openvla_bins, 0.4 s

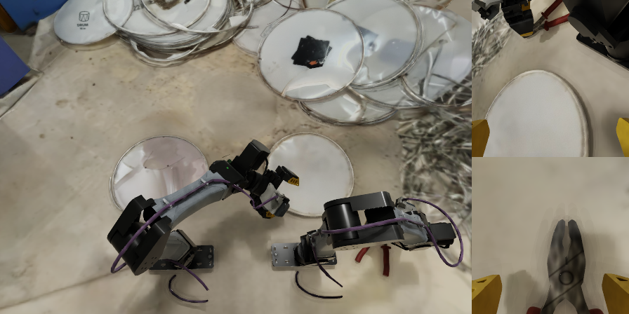R 474 225 923, 15 8 99, 89 43 -17, 70. L 143 118 834, 80 42 42, -53 83 18, 92. Camera 966, 1 -46 -89

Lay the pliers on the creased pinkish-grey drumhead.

126 135 139 128 128 127 193 128 128 127 128 129 128 254
